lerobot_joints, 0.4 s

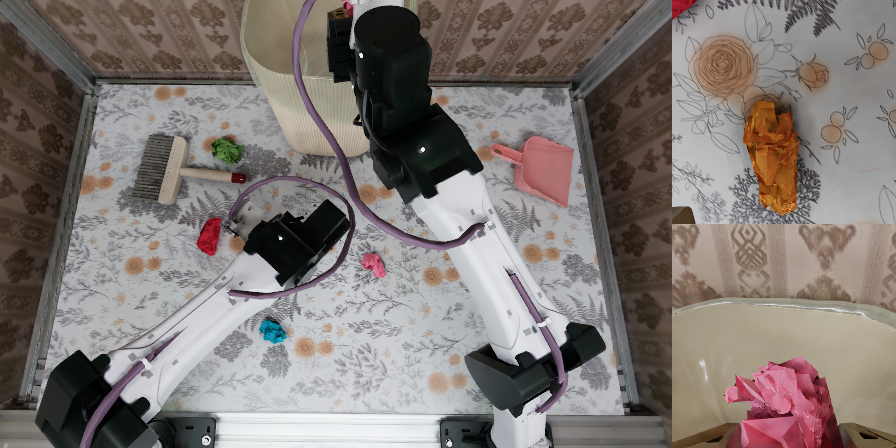R joints 29 130 137 -19 19 4, 598 -38 360, 96 17 -21, 17 -99 0, 33. L joints -41 116 90 -63 -29 -92, 348 110 86, 34 35 -87, 77 -64 4, 70. Camera 214 -14 750, 25 0 -97, 1 -100 0
{"right_j1.pos": 28.7, "right_j2.pos": 129.5, "right_j3.pos": 136.8, "right_j4.pos": -19.0, "right_j5.pos": 18.9, "right_j6.pos": 4.0, "right_grip.pos": 35, "left_j1.pos": -40.7, "left_j2.pos": 115.6, "left_j3.pos": 90.1, "left_j4.pos": -62.5, "left_j5.pos": -29.3, "left_j6.pos": -92.3, "left_grip.pos": 73}

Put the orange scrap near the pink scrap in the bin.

{"right_j1.pos": 28.7, "right_j2.pos": 130.1, "right_j3.pos": 137.3, "right_j4.pos": -19.4, "right_j5.pos": 18.9, "right_j6.pos": 4.0, "right_grip.pos": 0, "left_j1.pos": -41.1, "left_j2.pos": 115.5, "left_j3.pos": 89.9, "left_j4.pos": -64.7, "left_j5.pos": -30.2, "left_j6.pos": -92.3, "left_grip.pos": 74}
